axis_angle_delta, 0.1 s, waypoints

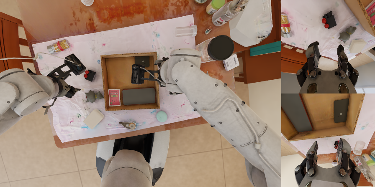R 470 -34 109, -1 11 -99, 99 12 0, 65. L 354 321 113, 2 -2 -100, -61 -79 0, 56. Camera 444 44 706, -13 -2 -99, 18 -98 0

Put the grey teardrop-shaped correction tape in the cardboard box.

right position: 2.4 -3.4 -0.9; rotation: 0.25 0.05 -0.97 4.3; gripper: 6.6
left position: -1.1 -1.8 0.0; rotation: -0.09 -0.06 -0.99 4.0; gripper: 5.6
